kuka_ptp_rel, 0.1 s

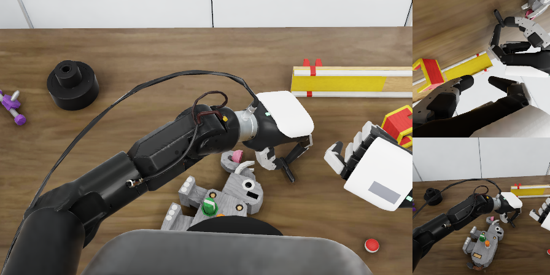R joints -20 -53 45 -7 -92 2 -36, 429 -184 112, 81 24 -53, 2 90 44, 23, tips -5 121 182, -5 162 177, -14 122 115, -33 124 111, -52 127 109. L joints -45 7 -51 23 38 -7 -32, 458 -89 20, -18 -8 -98, 47 -88 -1, 7, tips 9 131 174, 7 156 172, 17 123 114, 36 124 110, 55 127 108. Camera -5 -6 864, 52 5 -85, 0 -100 -6

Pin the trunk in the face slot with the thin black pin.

R: PTP_REL {A1 -0.92, A2 0.04, A3 1.10, A4 0.94, A5 -2.75, A6 -0.25, A7 -2.18}
R: GRIP(30.0)
L: PTP_REL {A1 -0.13, A2 -0.02, A3 0.01, A4 0.20, A5 -0.15, A6 0.08, A7 -0.24}
L: GRIP(0.0)
